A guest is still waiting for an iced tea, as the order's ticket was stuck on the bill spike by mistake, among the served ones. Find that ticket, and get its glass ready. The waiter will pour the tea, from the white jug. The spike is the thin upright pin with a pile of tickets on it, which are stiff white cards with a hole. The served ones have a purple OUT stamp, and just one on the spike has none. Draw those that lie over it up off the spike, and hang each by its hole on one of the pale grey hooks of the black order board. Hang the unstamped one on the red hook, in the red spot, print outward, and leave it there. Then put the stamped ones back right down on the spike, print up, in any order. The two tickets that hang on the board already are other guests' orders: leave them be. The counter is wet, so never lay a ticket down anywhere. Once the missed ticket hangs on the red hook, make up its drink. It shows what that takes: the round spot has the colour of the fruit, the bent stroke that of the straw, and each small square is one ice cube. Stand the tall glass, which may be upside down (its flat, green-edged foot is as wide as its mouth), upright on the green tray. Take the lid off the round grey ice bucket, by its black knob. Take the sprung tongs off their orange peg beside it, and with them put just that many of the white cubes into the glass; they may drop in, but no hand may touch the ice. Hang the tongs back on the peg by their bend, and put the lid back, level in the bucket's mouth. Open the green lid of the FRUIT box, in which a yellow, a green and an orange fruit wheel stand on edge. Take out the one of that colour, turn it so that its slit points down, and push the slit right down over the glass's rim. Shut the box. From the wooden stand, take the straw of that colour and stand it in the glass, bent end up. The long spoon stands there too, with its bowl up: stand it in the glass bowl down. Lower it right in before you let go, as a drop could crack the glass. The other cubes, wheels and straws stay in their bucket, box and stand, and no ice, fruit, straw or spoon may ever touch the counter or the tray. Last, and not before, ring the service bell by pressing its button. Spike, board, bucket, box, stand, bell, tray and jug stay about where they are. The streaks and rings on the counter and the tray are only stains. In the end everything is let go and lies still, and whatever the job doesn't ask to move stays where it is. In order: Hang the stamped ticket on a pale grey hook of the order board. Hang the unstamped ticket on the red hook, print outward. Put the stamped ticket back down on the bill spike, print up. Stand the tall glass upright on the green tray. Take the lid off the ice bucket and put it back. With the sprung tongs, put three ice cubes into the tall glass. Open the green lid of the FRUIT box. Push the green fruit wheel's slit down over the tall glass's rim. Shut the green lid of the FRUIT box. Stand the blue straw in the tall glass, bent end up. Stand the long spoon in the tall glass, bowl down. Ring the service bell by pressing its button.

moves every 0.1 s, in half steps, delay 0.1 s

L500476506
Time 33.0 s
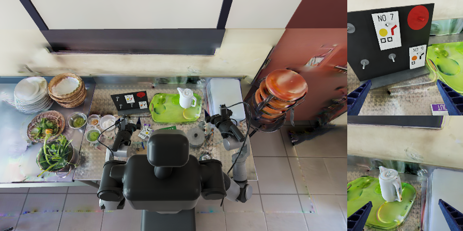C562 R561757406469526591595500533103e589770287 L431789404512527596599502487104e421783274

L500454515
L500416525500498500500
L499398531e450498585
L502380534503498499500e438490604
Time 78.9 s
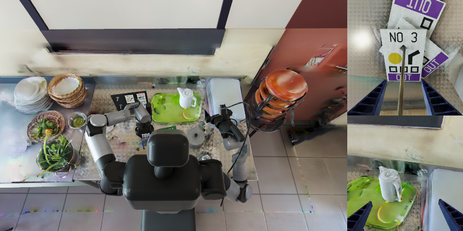C562 R561757406469526591595500533103e589770287 L455819377502599487598501520060e405724353

hold
hold
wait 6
L500476500
L500452500
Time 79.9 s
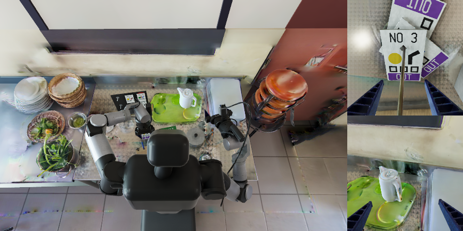C562 R561757406469526591595500533103e589770287 L455819376501599487598501520066e405723353

L505418506
L509396505
L541400509504494499507
L568414511508488501507
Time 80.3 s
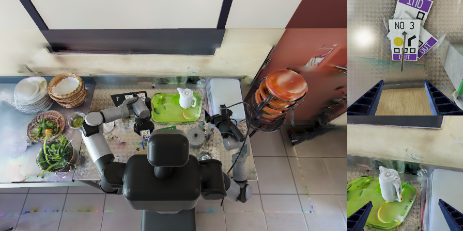C562 R561757406469526591595500533103e589770287 L456803377501599487598502521067e405716353

L590428499510486501516
L597434493510486501513e557482520
L584448481508490502508e551490516
L568458478506490500500
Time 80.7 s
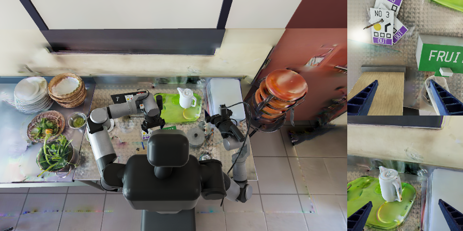C562 R561757406469526591595500533103e589770287 L473789376501600493595502532084e414710356

L560462475506492500500
L539474483
L538476479504496501507
L546472468504492501507
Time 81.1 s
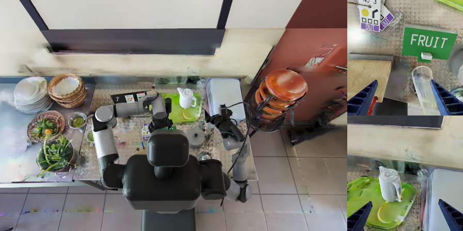C562 R561757406469526591595500533103e589770287 L483782372500600496593501537086e421707358

L557466459506494502505
L535478475504496501500
L534478471504496501506
L541474463504492501506
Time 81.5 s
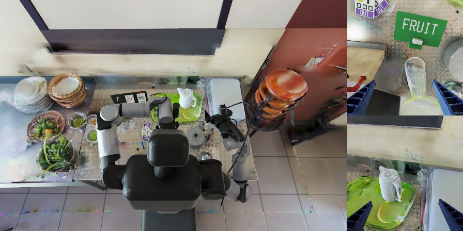C562 R561757406469526591595500533103e589770287 L492777366499600499591501542092e428703358

L553468452504494499500
L532480470
L528482471504498501507
L532482466504494501507
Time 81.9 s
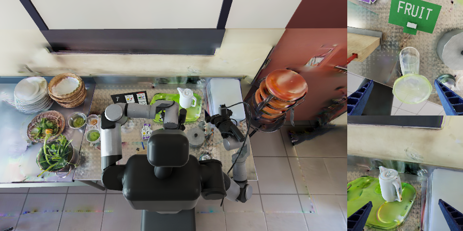C562 R561757406469526591595500533103e589770287 L499773358499600502589501546098e435699357

L534480465
L526484472502498501500
L522486478
L512490487503498499500
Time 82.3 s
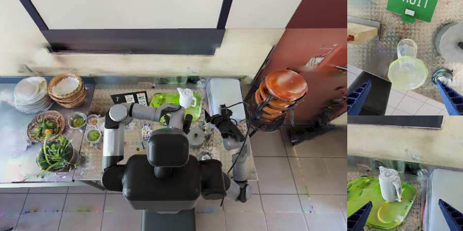C562 R561757406469526591595500533103e589770287 L505770352498600503588501548103e441697356

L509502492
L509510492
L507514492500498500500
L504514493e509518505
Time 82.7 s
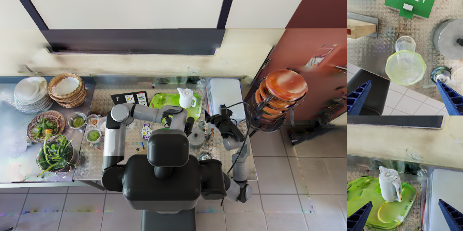C562 R561757406469526591595500533103e589770287 L507770350498600504587500549103e443696356

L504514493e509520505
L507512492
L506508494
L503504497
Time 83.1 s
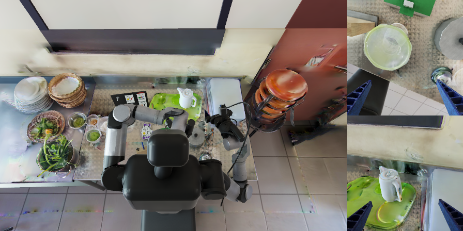C562 R561757406469526591595500533103e589770287 L508772349498600504587500550103e444699357

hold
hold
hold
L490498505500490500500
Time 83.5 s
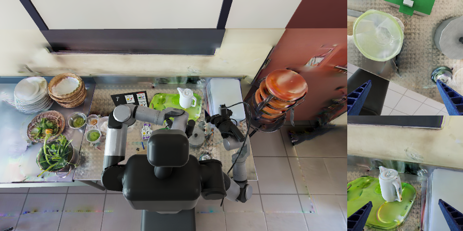C562 R561757406469526591595500533103e589770287 L508773349498600504587500550103e444699357

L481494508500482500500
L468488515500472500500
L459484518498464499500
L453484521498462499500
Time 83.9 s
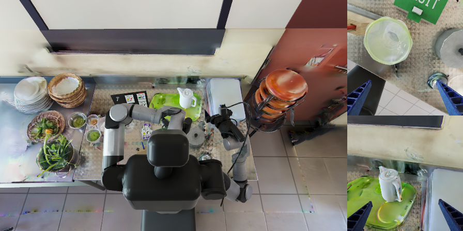C562 R561757406469526591595500533103e589770287 L503771351498600504578500563103e439698357

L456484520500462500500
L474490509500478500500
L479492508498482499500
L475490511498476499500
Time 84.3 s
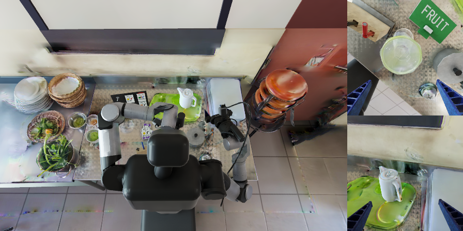C562 R561757406469526591595500533103e589770287 L496768354497600503562500579103e431696356

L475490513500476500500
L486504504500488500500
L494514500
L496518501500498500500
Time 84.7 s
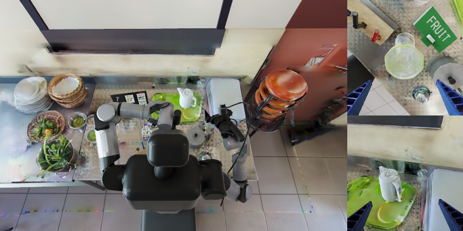C562 R561757406469526591595500533103e589770287 L492768356497600502552500585103e427696356

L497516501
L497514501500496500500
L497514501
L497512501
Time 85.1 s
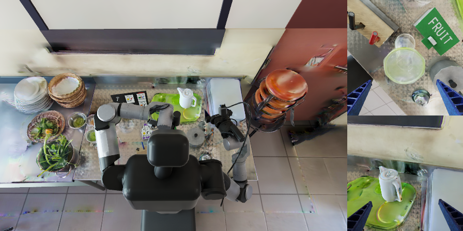C562 R561757406469526591595500533103e589770287 L492771356497600502550500586103e427697356

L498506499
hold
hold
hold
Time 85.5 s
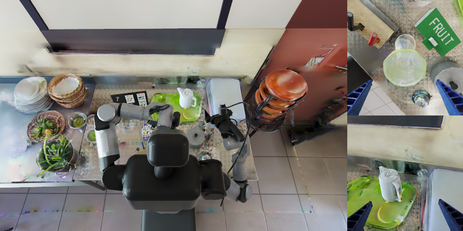C562 R561757406469526591595500533103e589770287 L492772356497600502550500587103e427698357

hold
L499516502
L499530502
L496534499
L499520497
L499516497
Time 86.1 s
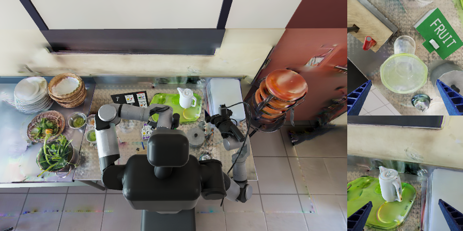C562 R561757406469526591595500533103e589770287 L491777357497600502550500587103e426700357

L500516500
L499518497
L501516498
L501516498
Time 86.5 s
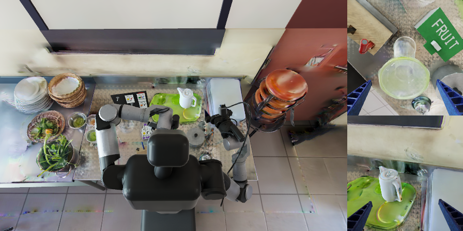C562 R561757406469526591595500533103e589770287 L491780357497600502550500587103e426702357

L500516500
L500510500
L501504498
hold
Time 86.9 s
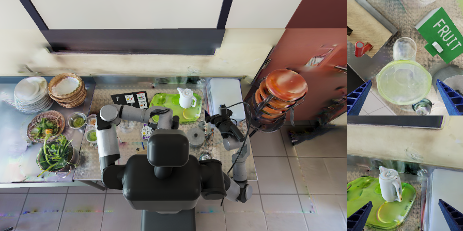C562 R561757406469526591595500533103e589770287 L491782357497600502550500587103e427703358

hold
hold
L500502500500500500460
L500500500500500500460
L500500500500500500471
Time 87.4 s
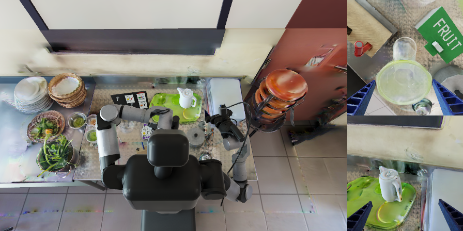C562 R561757406469526591595500533103e589770287 L491783357497600502550500587085e427703358

L500500500500500500482
L500500500500500500482
L500500500500500500482
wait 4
L500476500
L500450500
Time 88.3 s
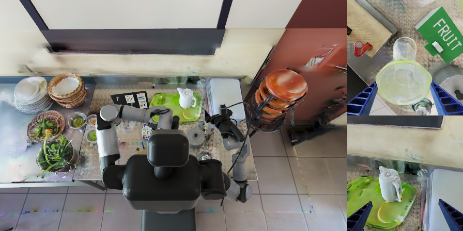C562 R561757406469526591595500533103e589770287 L491782356497600502550500587079e427702358

L503428505497500501490
L504422508495498503490
L503420509497498503490
L504450508
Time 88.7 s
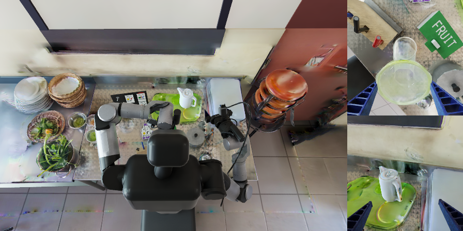C562 R561757406469526591595500533103e589770287 L490769357494600498549504587079e427697356

L503452511
L498438514501500496490
L500420519504500493490
L500446513
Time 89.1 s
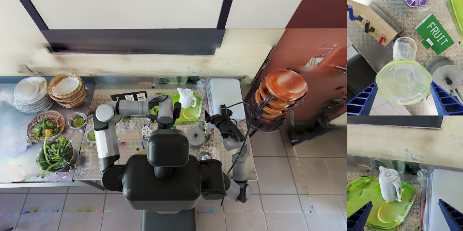C562 R561757406469526591595500533103e589770287 L490758359495600499549504587079e427692354

L500450519511502491490
L495440528518504485490
L497438530518504483490
L494450532521506479490
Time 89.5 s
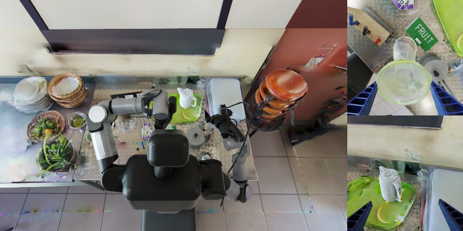C562 R561757406469526591595500533103e589770287 L489748363502600507551493586079e422688352

L493456536527508475490
L492462537530506472490
L493470536528508471490
L492476533527508473490
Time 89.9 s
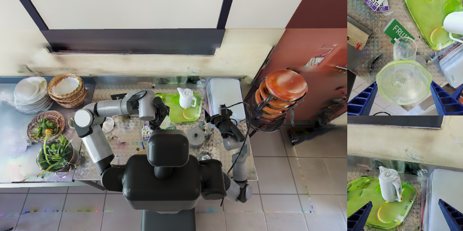C562 R561757406469526591595500533103e589770287 L488740371520595524551469580079e409687347

L492478533527506473490
L492482531529508474490
L492484533529508474490
R489492503494498506500 L492488531527508473490
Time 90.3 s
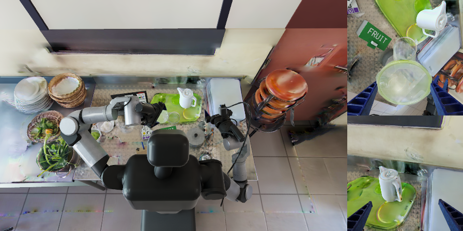C562 R561757406469526591595500533103e589769288 L486736378539583541546444569079e394691339

R477486505489494513500 L492490531527506473490
R467476511486490519500 L490492530529506474490e440538450
R464474514480490523500 L491492529529508474490e447536448
R460466514479490525495 L493494529527508473490
